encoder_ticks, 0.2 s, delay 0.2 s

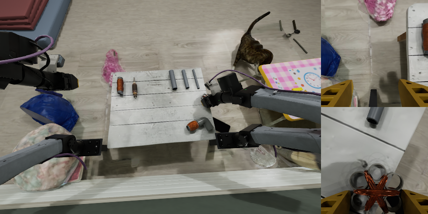R joints 25 77 27 -17 -1 -2, 235 -289 13, 36 18 -92, 45 -89 0, 55. L joints -5 65 61 -62 -2 -5, 255 385 182, 40 1 -92, 1 -100 -1, 50. Camera -24 14 615, 34 -4 -94, -5 -100 2
2328,2920,2359,1854,2034,2023,55,1994,2793,2739,1347,2020,1995,50

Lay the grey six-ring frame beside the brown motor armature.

2330,2900,2379,1813,2041,2026,15,1994,2793,2739,1347,2020,1995,51
